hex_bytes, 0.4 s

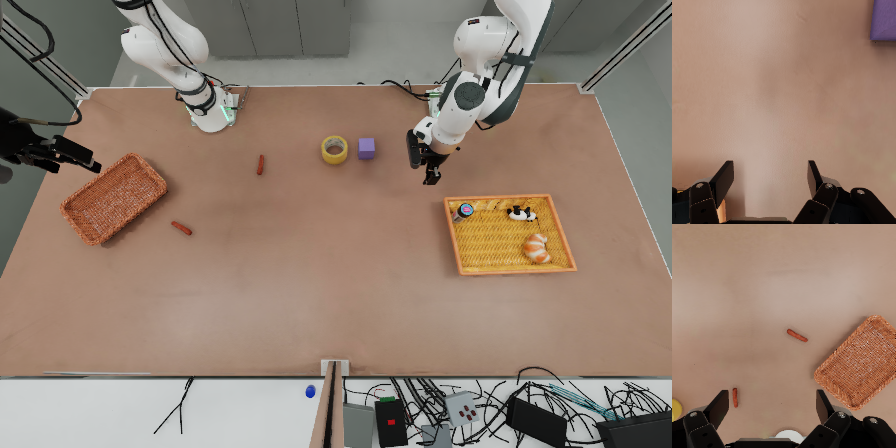R -545 471 288, 3 100 8, -100 2 3, 89. L 305 821 477, 0 100 0, -5 0 100, 75. Camera 938, -1 94 33, 100 1 0

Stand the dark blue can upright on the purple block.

80080080080080080001E5DD6007B78067FE80B2AE
